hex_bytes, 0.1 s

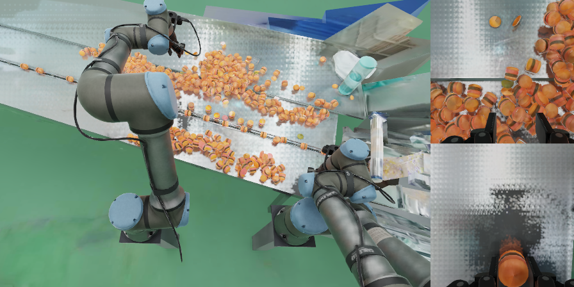R 446 981 333, -1 100 0, 95 0 -32, 32. L -187 815 918, 10 95 29, 95 0 -32, 43. Camera 999, 1 88 47, 100 -1 0

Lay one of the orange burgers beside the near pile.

8008008008008008007EA800800800800800800803
